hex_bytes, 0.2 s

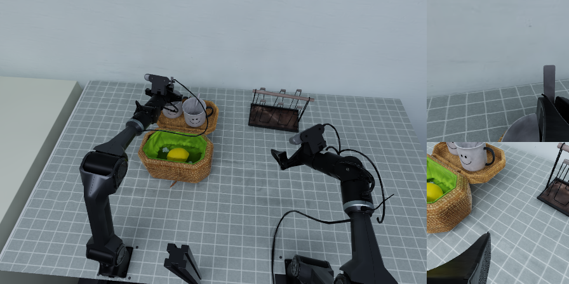R 233 640 400, -41 58 71, 87 0 50, 99. L -169 711 723, 22 34 92, 97 1 -24, 8. Camera 911, 0 84 54, 100 -1 0

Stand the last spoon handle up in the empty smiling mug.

8008008008008008000007D5800808800800800FFF
